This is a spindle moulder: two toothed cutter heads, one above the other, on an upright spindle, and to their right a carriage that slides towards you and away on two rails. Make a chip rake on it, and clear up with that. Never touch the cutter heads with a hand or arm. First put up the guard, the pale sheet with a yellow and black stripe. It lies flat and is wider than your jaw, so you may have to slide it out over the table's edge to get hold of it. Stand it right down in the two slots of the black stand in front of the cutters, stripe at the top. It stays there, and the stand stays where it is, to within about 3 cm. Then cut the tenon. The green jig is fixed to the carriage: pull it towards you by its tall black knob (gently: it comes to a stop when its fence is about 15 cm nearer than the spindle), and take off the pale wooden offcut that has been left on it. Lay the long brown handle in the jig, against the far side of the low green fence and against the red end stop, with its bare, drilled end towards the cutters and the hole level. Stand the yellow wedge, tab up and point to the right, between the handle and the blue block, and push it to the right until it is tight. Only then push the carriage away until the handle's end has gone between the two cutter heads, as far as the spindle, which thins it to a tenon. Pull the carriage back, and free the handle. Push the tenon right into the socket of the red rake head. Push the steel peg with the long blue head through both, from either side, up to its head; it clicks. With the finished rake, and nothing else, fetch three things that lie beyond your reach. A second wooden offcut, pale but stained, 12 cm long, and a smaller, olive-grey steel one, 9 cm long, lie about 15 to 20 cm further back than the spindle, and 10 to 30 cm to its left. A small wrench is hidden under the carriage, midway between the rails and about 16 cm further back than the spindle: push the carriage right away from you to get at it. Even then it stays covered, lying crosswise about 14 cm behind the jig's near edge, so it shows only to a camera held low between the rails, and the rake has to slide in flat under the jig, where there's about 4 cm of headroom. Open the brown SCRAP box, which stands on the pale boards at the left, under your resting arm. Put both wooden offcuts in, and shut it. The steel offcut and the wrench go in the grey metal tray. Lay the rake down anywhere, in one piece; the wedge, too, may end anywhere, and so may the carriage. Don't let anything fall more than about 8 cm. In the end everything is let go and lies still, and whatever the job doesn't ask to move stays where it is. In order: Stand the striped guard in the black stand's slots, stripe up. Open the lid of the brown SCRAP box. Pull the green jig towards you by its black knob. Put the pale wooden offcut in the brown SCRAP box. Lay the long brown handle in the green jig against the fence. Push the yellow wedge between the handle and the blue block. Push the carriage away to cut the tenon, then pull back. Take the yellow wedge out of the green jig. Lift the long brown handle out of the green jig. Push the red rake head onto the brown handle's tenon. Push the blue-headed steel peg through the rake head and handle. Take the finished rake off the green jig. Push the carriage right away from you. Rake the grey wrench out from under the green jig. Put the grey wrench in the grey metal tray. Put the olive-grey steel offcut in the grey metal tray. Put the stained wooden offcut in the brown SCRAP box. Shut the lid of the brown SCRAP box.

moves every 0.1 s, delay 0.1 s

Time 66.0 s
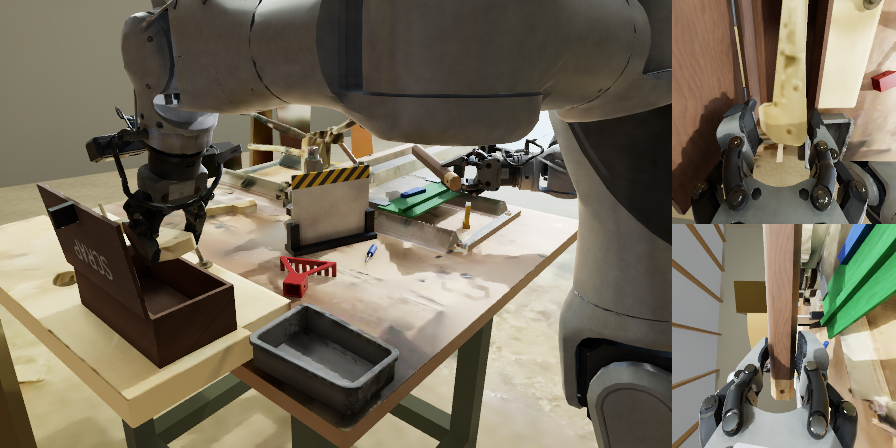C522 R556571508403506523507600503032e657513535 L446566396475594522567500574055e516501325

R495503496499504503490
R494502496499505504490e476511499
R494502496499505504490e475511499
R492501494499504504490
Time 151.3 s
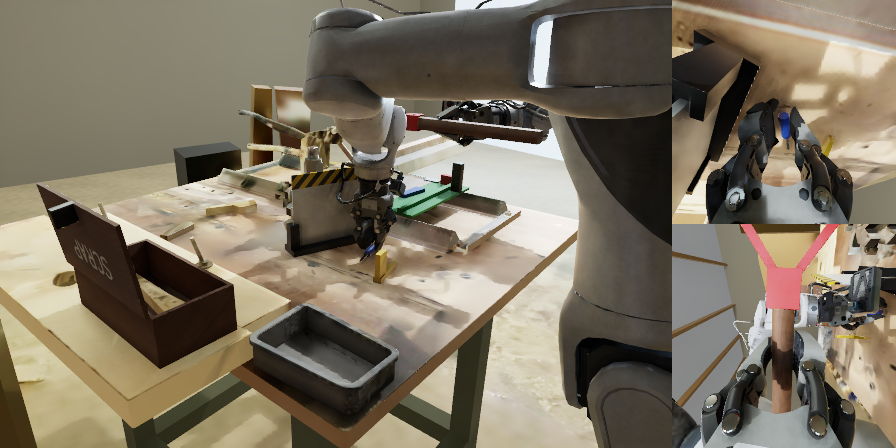C522 R552546511407499465499600500026e675499531 L520605485502600505587500450012e503509411

L502474497
L502467498
L502467498
L500479499
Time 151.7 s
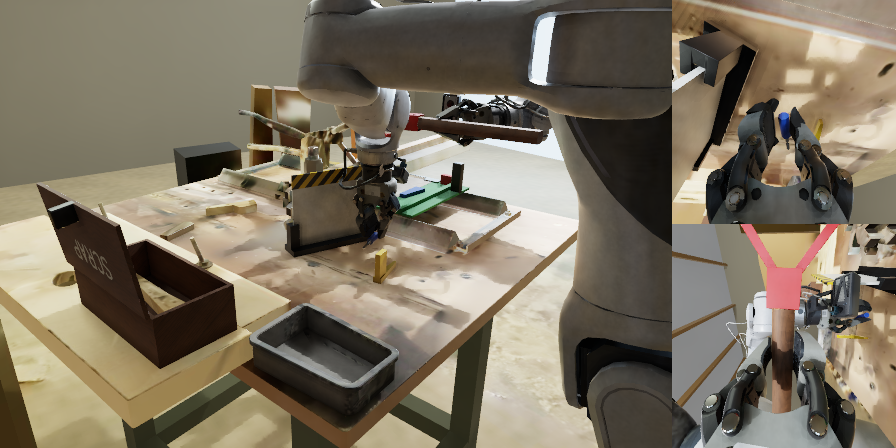C522 R552546511407499465499600500026e675499531 L521595483502600504587500450012e502506409

L499491502
L499498501
L499498501
L499498501
L499498501
L499498501
L499498501
L499499501
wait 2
L502484499507500497490
L506468497515499493490
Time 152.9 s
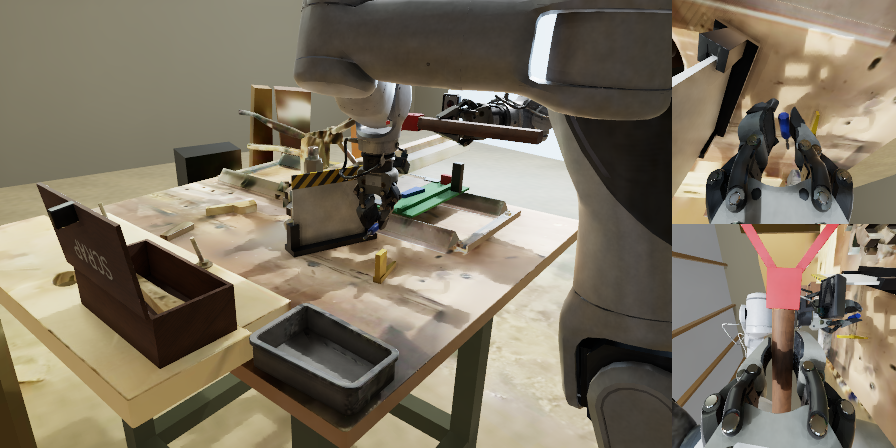C522 R552546511407499465499600500026e675499531 L522591483504600508587500450012e500503404

L505459495518499493490
L506460494517499493490
L507461497516499492490
L506461499517499492490e495505458
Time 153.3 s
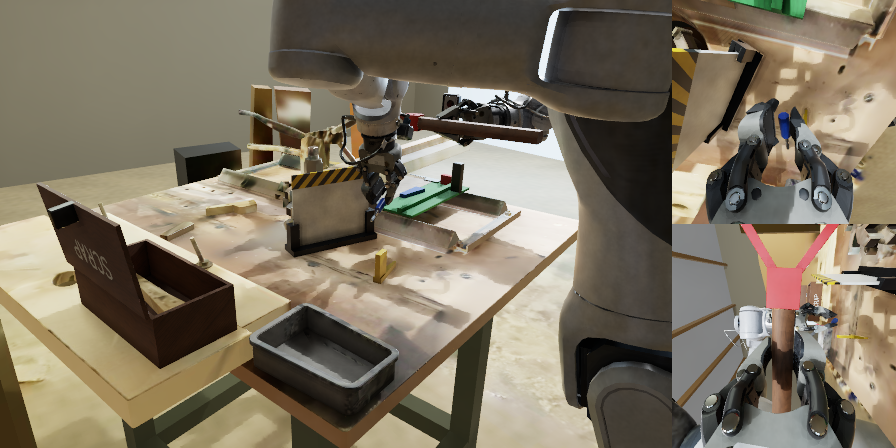C522 R552546511407499465499600500026e675499531 L525575481515593533588503453012e495500387

L506462503517499493490e497508462
L506464506517499492490
L507464510517499492490
L505465513516499493490
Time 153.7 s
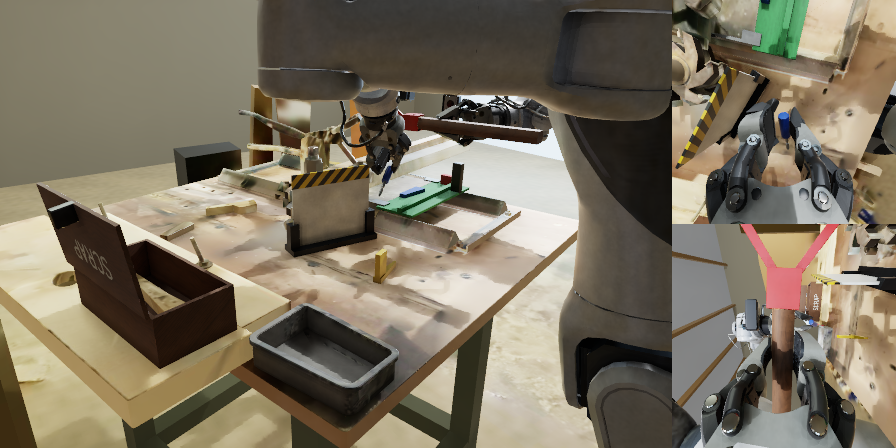C522 R552546511407499465499600500026e675499531 L527559484524580555589505455012e494502374

L506466516516499493490
L505466518516499492490
L504466518516499492490
L504466518516499492490e501512494
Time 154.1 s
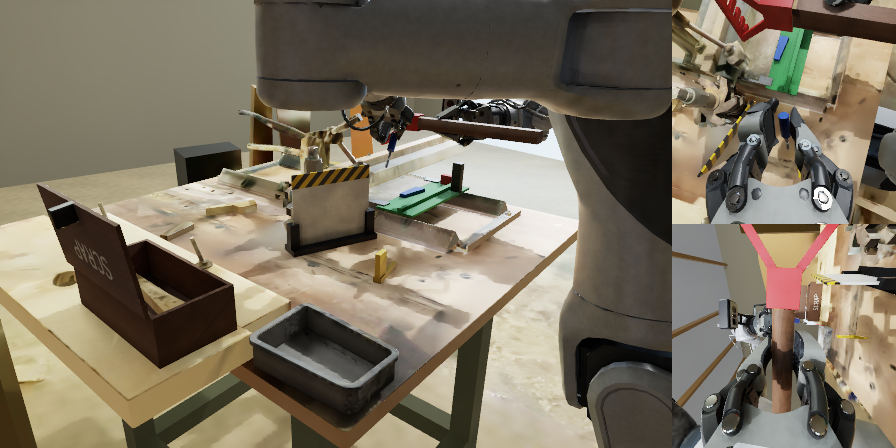C522 R552546511407499465499600500026e675499531 L529544492531561573590505457012e495503369

L505466518516499492490e500514497
L505466519517499492490
L504467519517499493490
L504467519516499492490
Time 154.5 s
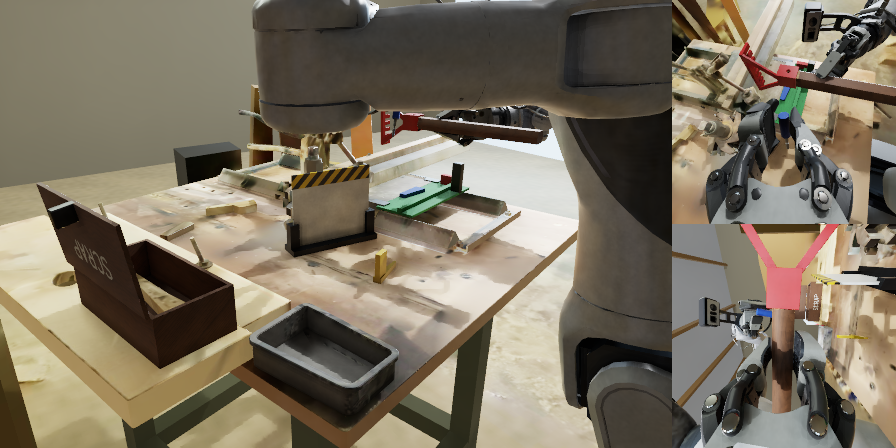C522 R552546511407499465499600500026e675499531 L531529500535537586591506460012e495507368

L506469520515499492490
L507472521515499493490
L511480523513499494490
L513487525511499494490
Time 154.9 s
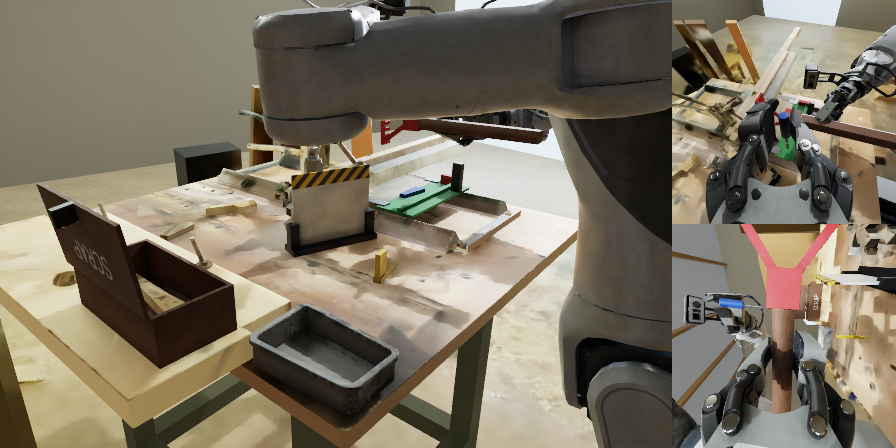C522 R552546511407499465499600500026e675499531 L534516509536514592593505463012e495511372

L510495515506500497490e501515515
L509501513504500498490e502516514
L509500517505500497490
L512501517505501497490
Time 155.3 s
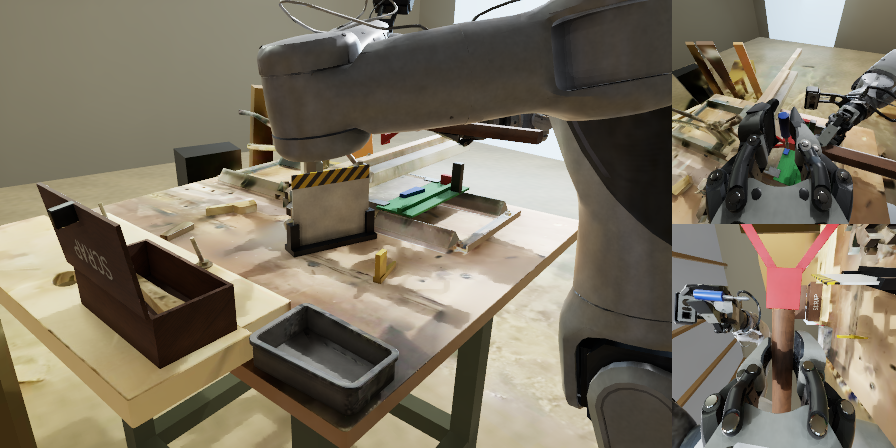C522 R552546511407499465499600500026e675499531 L538514516536504593593504463012e495516379

L507501512503500498490
L505506508502500499490
L505507507502500499490
L505509506
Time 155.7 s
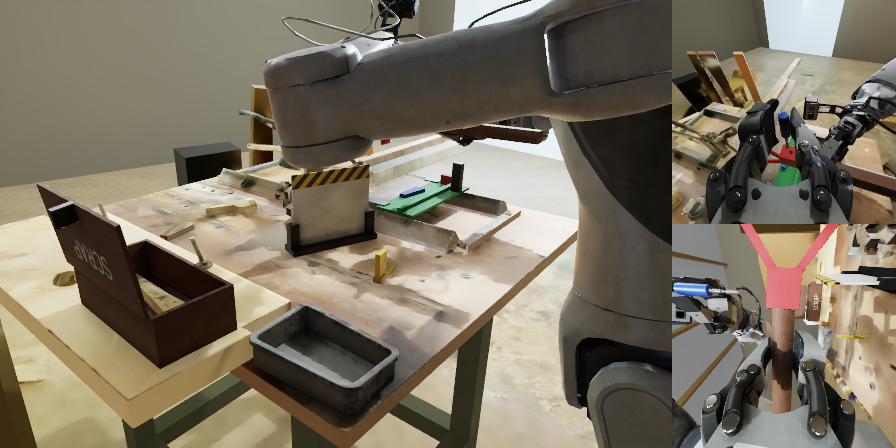C522 R552546511407499465499600500026e675499531 L541515520536499593593504464011e496519384

L503506504
L501505502
L500506500
L501508500
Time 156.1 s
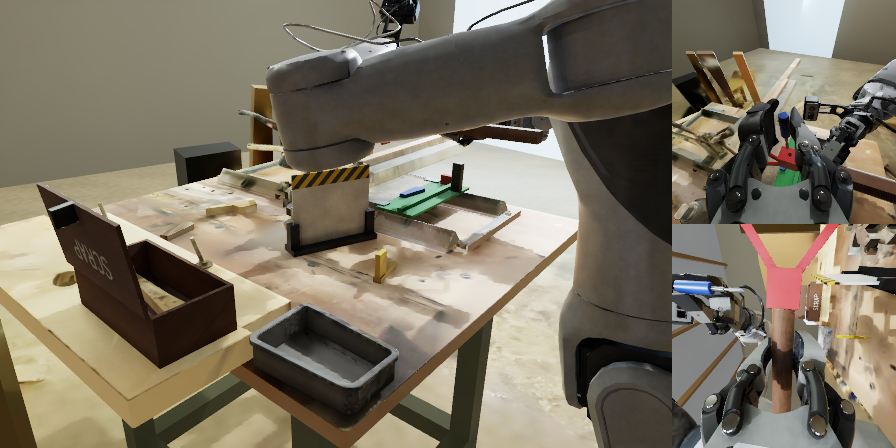C522 R552546511407499465499600500026e675499531 L541517521536499593593504464011e496520385

L501509500
L500508500
L500505500
L501502500
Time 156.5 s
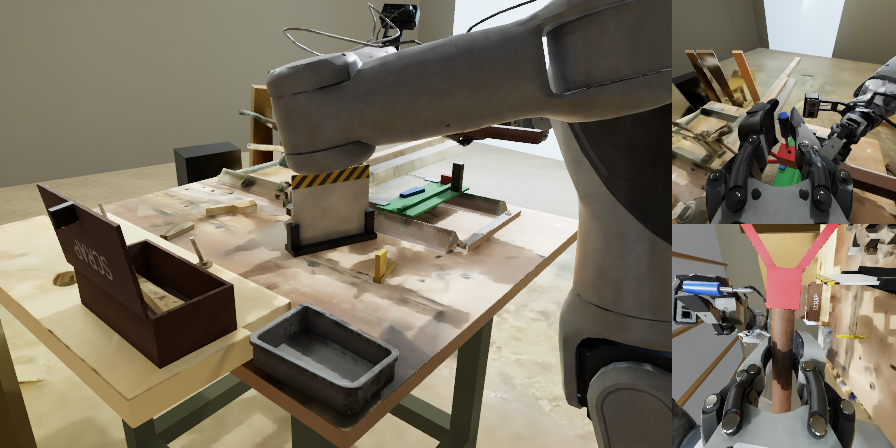C522 R552546511407499465499600500026e675499531 L541519520536499593593504464011e496521385

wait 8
L500503500502500500490
L501505500
L501507501
L501505501501500499490
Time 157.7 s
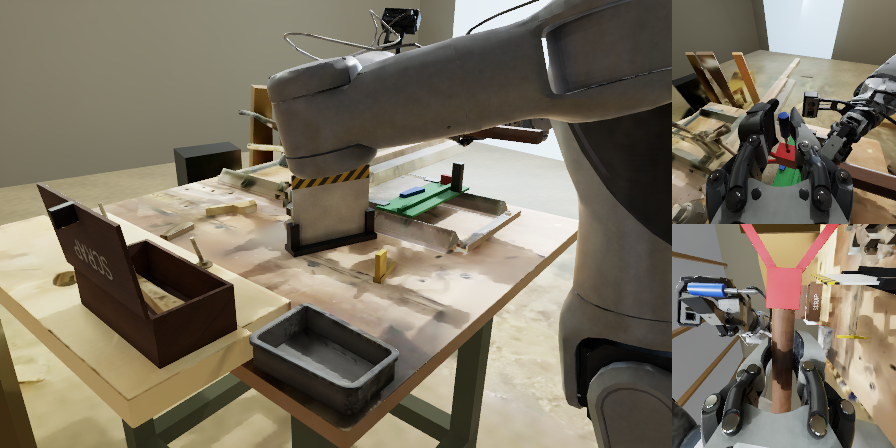C522 R552546511407499465499600500026e675499531 L542521520537497593593504464011e497522385

L501505500502500499490
L500507500
L499504500
hold
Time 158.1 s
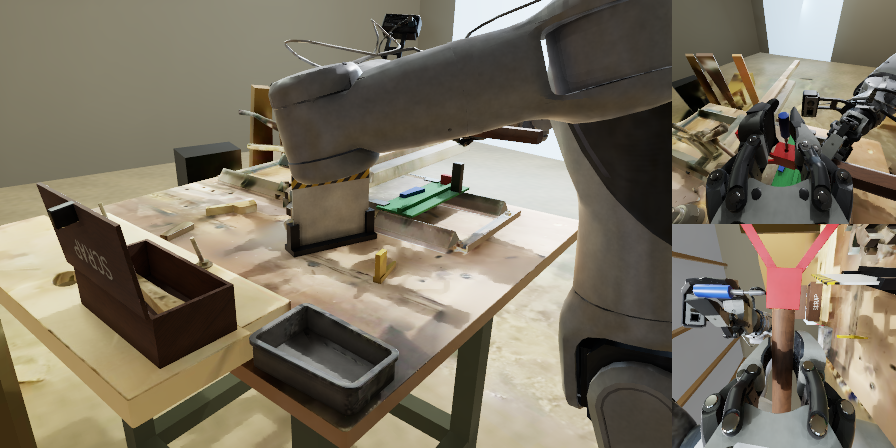C522 R552546511407499465499600500026e675499531 L543522520537495593593504464011e497523385

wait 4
L499501500
L500502500
L500503500
L500504500
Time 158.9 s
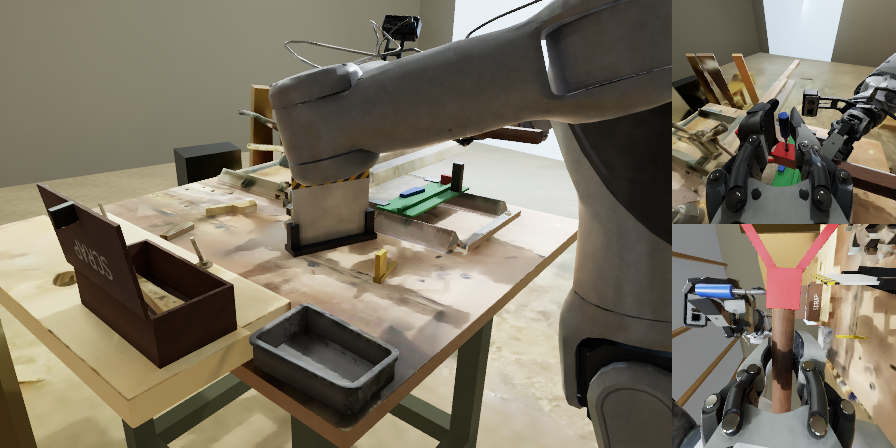C522 R552546511407499465499600500026e675499531 L543523520537495593593504464011e497523385

L500504500
L500503500
L501504500
L501504500
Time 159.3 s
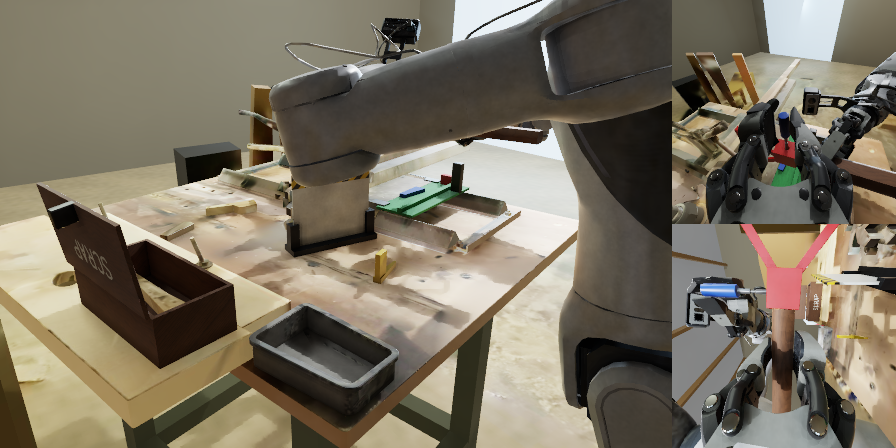C522 R552546511407499465499600500026e675499531 L542524520536495593593504464011e497524385

L501505500
L501505500
L501504500
L500502500
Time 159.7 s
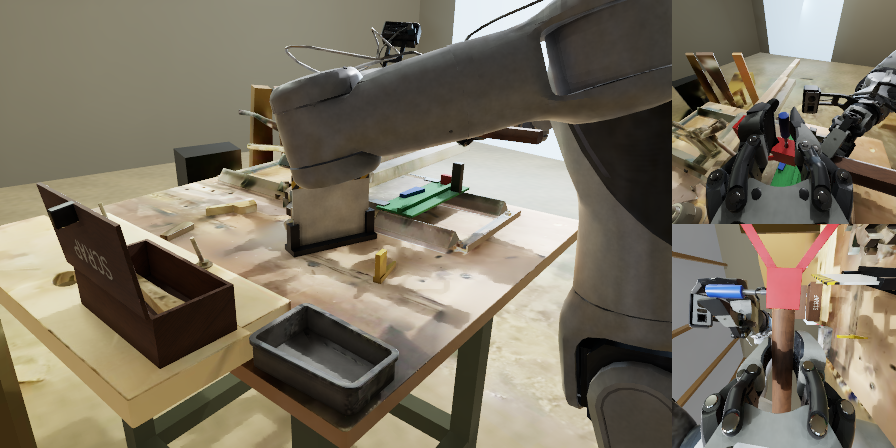C522 R552546511406499465499600500026e675499531 L543525520536495593593504464011e497525385

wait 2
L500505500
L500509500
L500512500
L500510500
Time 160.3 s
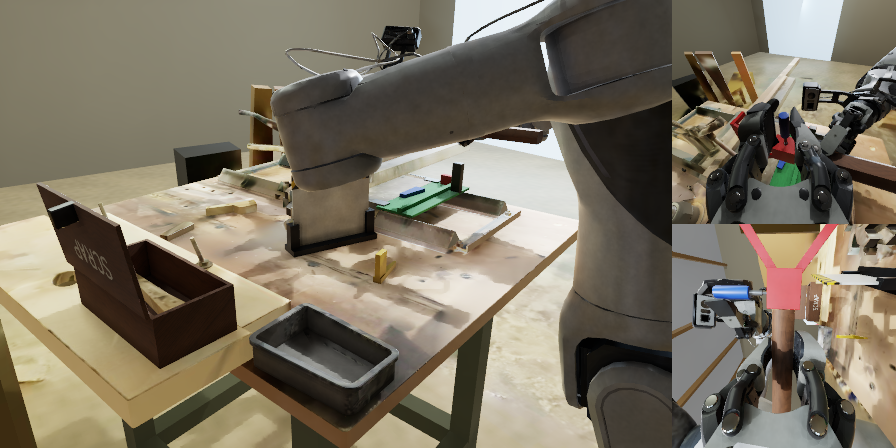C522 R552546511406499465499600500026e675500531 L543528520537495593593504463011e498525385

L500510500
L500509501
L500508501
L500506500
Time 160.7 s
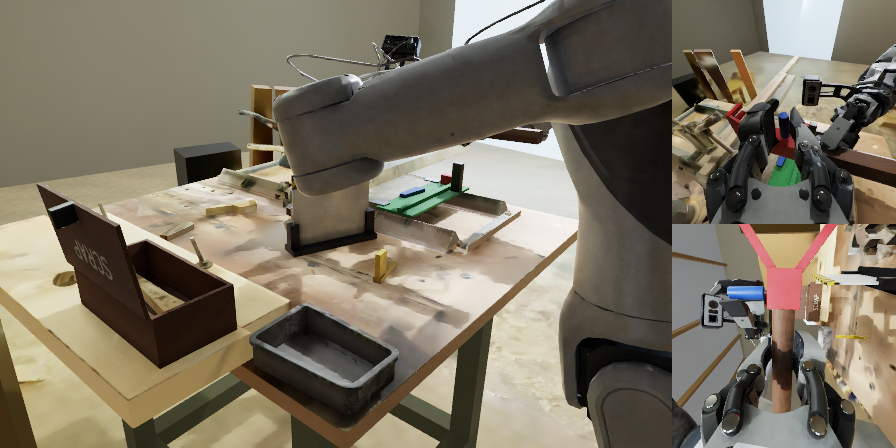C522 R552546511406499465499600500026e675500531 L543532520537495593593504464011e498527385

L500506500
L500507500
L500506500
L500505500
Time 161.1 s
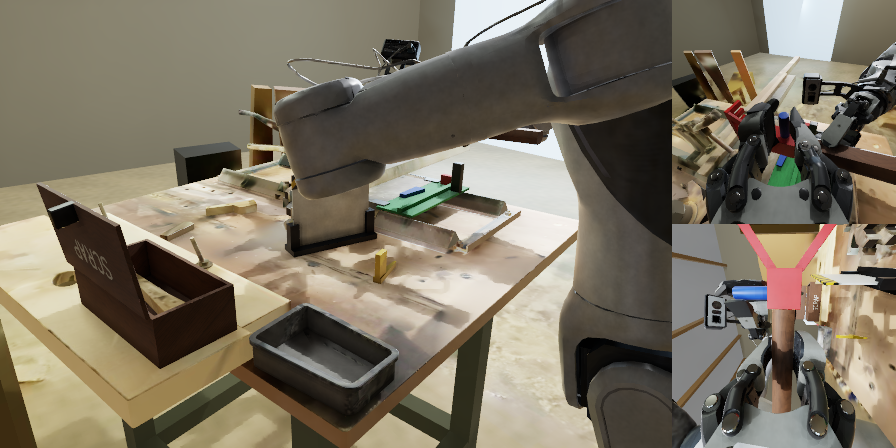C522 R552546511406500465499600500026e675500531 L543533520537494593593504464011e498527385

L500502500
L499499500
L499496500
L499493500
L499494500
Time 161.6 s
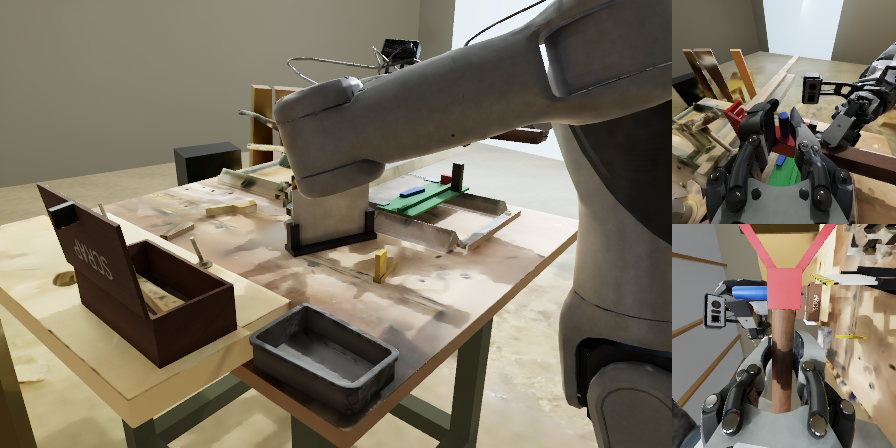C522 R552546511406499465499600500026e675500531 L543533520537496593593504463011e498527385

L500496500
L500497500
L499496500
L499496500
L500497500
L500497500
L500496500
L500497500
L499497500
L499496500
L500496500
L500496500
L499498500
L500500500
L500500500501499500530
L500499500501499500530
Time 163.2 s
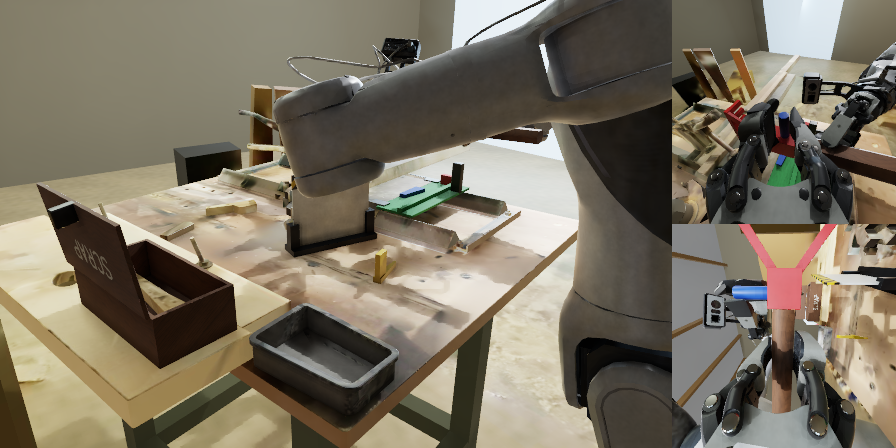C522 R552546511406499465499600500026e675500531 L543533520536496593593504464017e498527385

L501498499501500500523
L501497499501501500505
L501497500
L499497500
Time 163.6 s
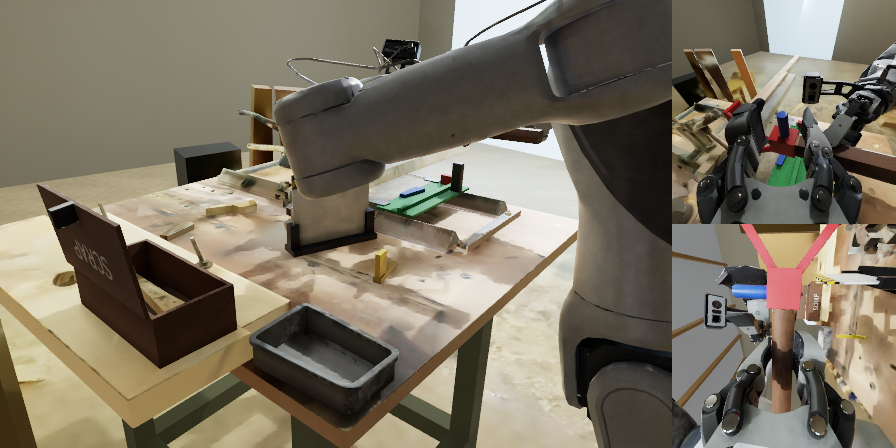C522 R552546511407499464499600500026e675500531 L543533520536495593593504464040e498527384

L500497500
L495496486
L490496472
L487496467500499499500
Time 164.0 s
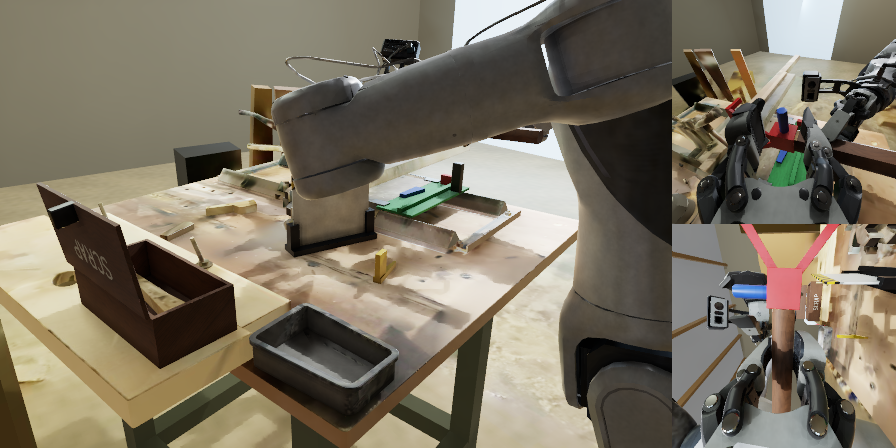C522 R552546511407499464499600500026e675500531 L541533515536495593593504464040e498526380

L493498472498499494515
L499499477497500489515
R495500511500508500490 L504502483496500485509
R490501522500515500490 L506503488496499483500
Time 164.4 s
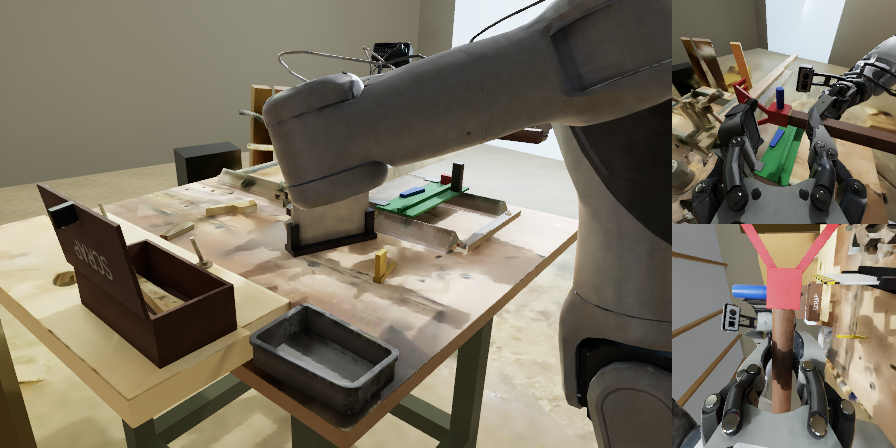C522 R551546513405499469499600501026e675500531 L539534505535495594593489465054e498526370

R489502523500517500490 L508503490495499482500e505512489
R489503522500518500490 L508503489495499482500e506512489
R489503520499517500490e493504503 L508503489495499482500
R489504520499517499490e489504504 L508504489495499483500
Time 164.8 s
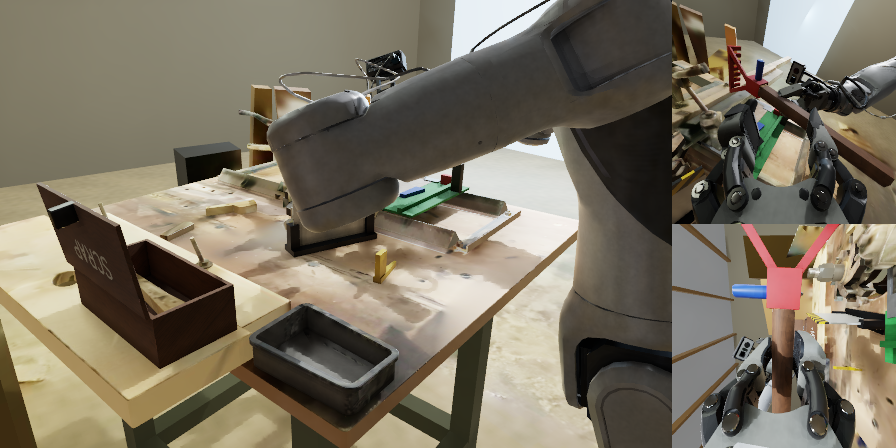C522 R547546525400499496498600501026e674500531 L543537501532494595587462468054e500530366

R493504510500510499490 L508503490495499483500
R498502497 L507503490495499483500
R500502496 L507503490495499483500
R500501498 L507504489495499482500
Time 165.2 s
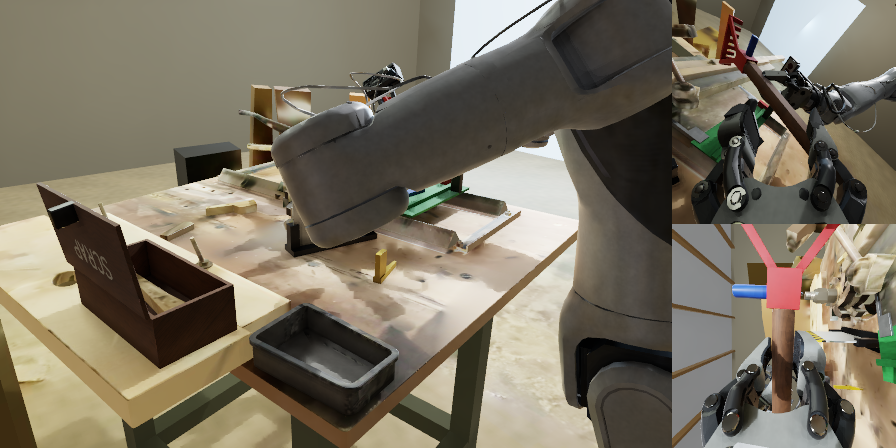C522 R545547527400499505499600502026e672501532 L546539497529495595575439474054e501532362

L508504489495499482500
L508504490495499483500
R500501498 L508503490496499483500
R500501498 L507504490495499483500e507509489
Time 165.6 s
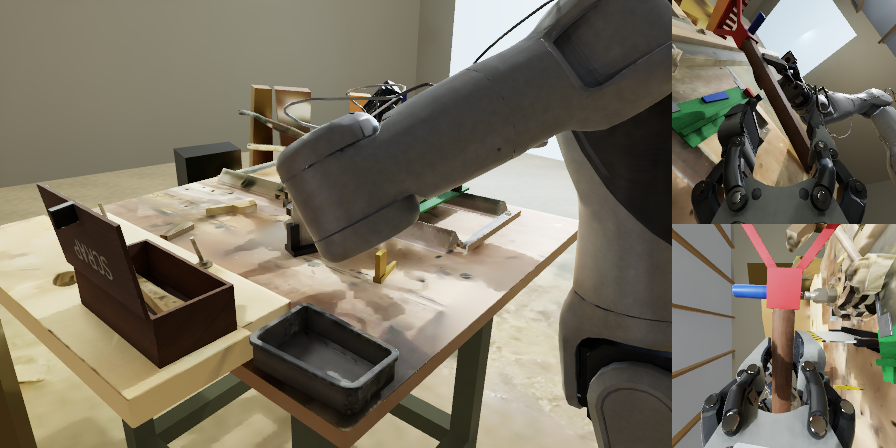C522 R545547527400499505499600502026e672501532 L549542493527495596556420480054e503534358

L507504489495499482500
L507503489495499482500
Re503505499 L507504490495499483500
Re503505499 L507503490495499483500
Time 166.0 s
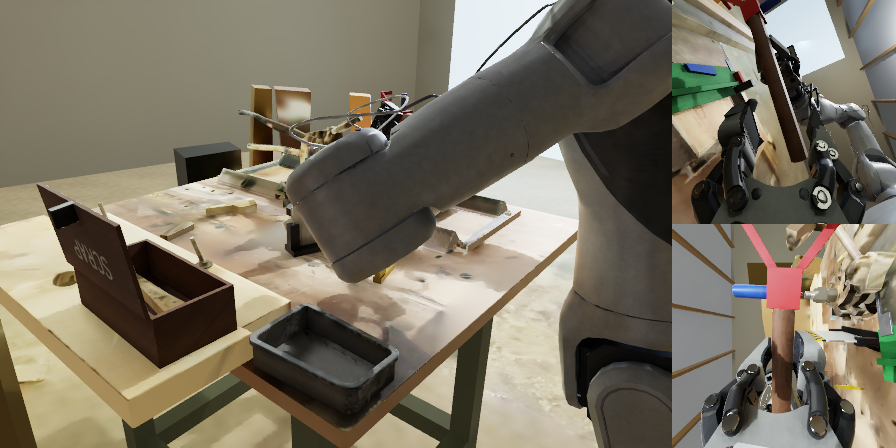C522 R545547527400500505500600502026e672501532 L552545489524497597534407488054e505536355

L504501494497500490500
L503500495498500492500
L503501494497499489500
L504502494497499489500
